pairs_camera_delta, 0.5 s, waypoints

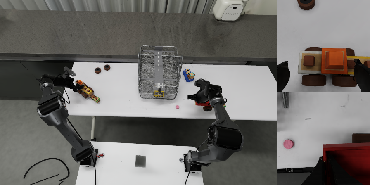R 356 48 918, 2 27 96, 100 4 -3, 4. L -414 -60 1008, 38 1 92, 79 52 -33, 85. Camera 938, -1 -53 -85

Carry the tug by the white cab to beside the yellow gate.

R: position x=-1 y=+4 z=-1 rotation rx=-1.1 ry=-0.2 rz=+0.2 grip=-4 | L: position x=+6 y=+0 z=+11 rotation rx=+0.0 ry=+0.3 rz=+0.1 grip=+1
